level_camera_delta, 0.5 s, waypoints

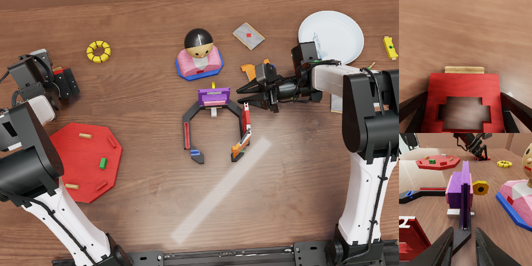R 95 798 378, -96 27 -4, -5 0 100, 26. L -417 836 447, -22 70 68, 95 0 31, 80. Camera 850, -2 94 33, 100 2 0

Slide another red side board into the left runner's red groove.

R500500501501500500499 L501460498500500500460
